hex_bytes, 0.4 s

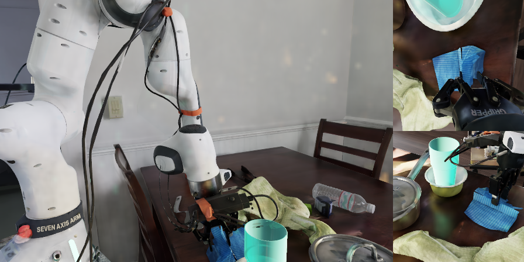R 47 454 618, 18 98 3, -97 19 -14, 48. Camera 475, -1 20 98, 100 4 0

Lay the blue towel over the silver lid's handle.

802811834800800800844
